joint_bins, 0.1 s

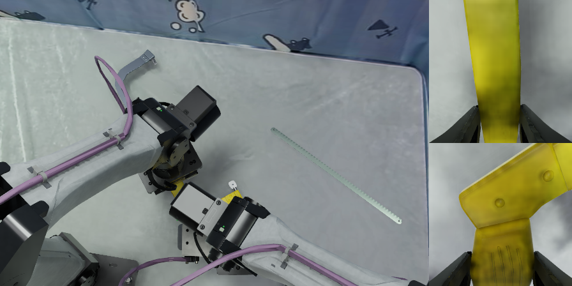R joints 65 85 45 -53 0 -34, 89 -39 57, -1 -4 -100, 99 16 -2, 46. L joints -33 90 50 -52 1 -70, 194 99 55, -5 1 -100, 60 -80 -4, 29. Camera 53 -5 800, 28 4 -96, 15 -99 0

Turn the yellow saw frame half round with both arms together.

139 132 131 129 128 158 91 124 130 130 128 128 142 45
